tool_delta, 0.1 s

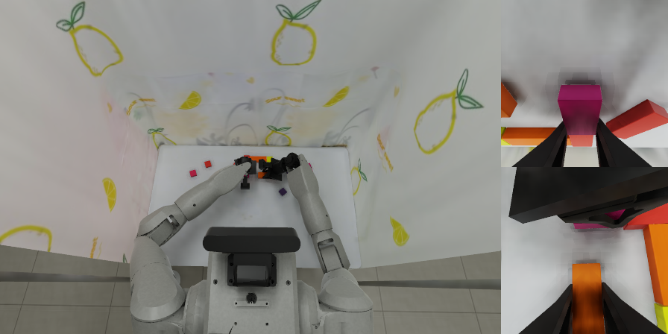R 53 1266 496, -62 79 2, 4 1 100, 29. L -39 1268 531, 1 94 34, -100 1 2, 29. Camera 1290, -1 92 39, 100 1 0

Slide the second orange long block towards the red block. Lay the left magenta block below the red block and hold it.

R500500500500500500471 L502498505499500500471
